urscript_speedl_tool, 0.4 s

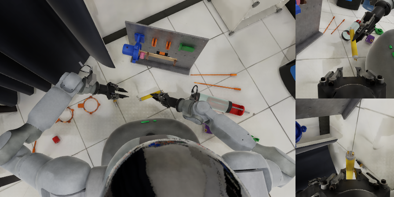R 26 1039 209, -75 56 36, 37 80 -48, 20. L -116 1027 216, 79 61 -5, 20 -32 -93, 29. Camera 1268, 0 98 18, 100 0 0

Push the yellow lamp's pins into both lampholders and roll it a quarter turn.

speedl(in_tool([0.087, -0.148, -0.055, -0.06, 0.24, 1.21]), a=5) # right
rq_move(255) # right
speedl(in_tool([0.032, -0.069, -0.123, 0.80, 0.25, 0.57]), a=5) # left
rq_move(178) # left
